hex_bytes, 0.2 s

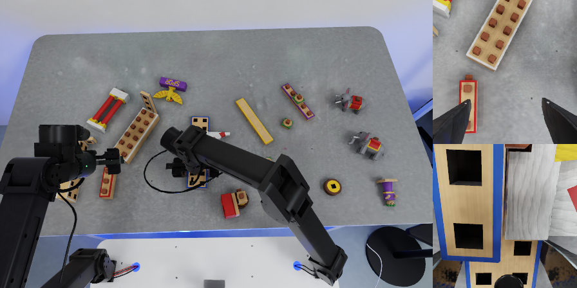R -62 833 267, 0 100 0, 100 0 0, 63. L -289 662 249, 12 89 45, 99 -14 1, 67. Camera 847, 0 91 41, 100 0 0

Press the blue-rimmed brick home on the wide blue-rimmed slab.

8077F277380A8027F6C0C8898E689C68885F6F43C4
